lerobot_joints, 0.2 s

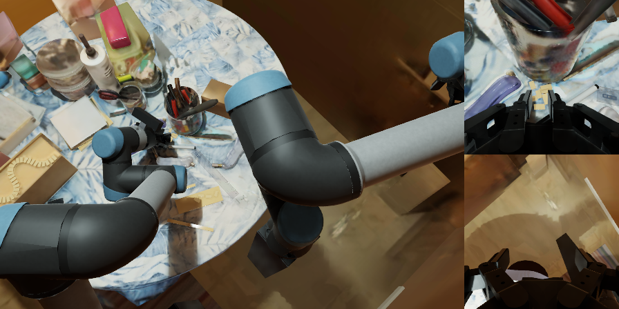R joints -290 -100 100 -90 -90 18, -15 -667 338, 0 0 -100, -79 61 0, 85. L joints -221 -62 120 -178 -109 29, 502 -125 59, 16 -55 -82, -96 -27 -1, 22. Camera -21 18 1106, 29 -24 -93, -64 -77 0
{"right_j1.pos": -289.9, "right_j2.pos": -100.0, "right_j3.pos": 100.0, "right_j4.pos": -90.0, "right_j5.pos": -90.0, "right_j6.pos": 18.1, "right_grip.pos": 100, "left_j1.pos": -220.6, "left_j2.pos": -62.0, "left_j3.pos": 120.0, "left_j4.pos": -178.1, "left_j5.pos": -108.6, "left_j6.pos": 29.1, "left_grip.pos": 26}

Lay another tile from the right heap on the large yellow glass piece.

{"right_j1.pos": -289.9, "right_j2.pos": -100.0, "right_j3.pos": 100.0, "right_j4.pos": -90.0, "right_j5.pos": -90.0, "right_j6.pos": 18.1, "right_grip.pos": 100, "left_j1.pos": -220.4, "left_j2.pos": -61.7, "left_j3.pos": 119.9, "left_j4.pos": -178.2, "left_j5.pos": -108.6, "left_j6.pos": 28.5, "left_grip.pos": 26}
